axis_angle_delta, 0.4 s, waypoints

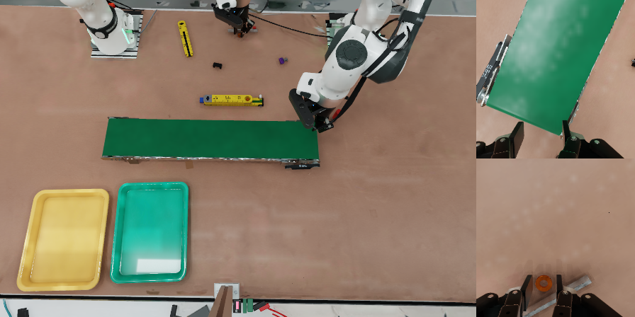R -58 24 23, 0 0 -100, -51 -86 0, 32. L 440 274 163, 0 0 -100, -91 -41 0, 49. Camera 865 19 1036, -32 1 -95, -1 100 1

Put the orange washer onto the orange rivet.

right position: 0.1 0.1 -1.1; rotation: 0.32 -0.38 0.87 0.4
left position: 0.0 0.0 0.0; gripper: 4.9
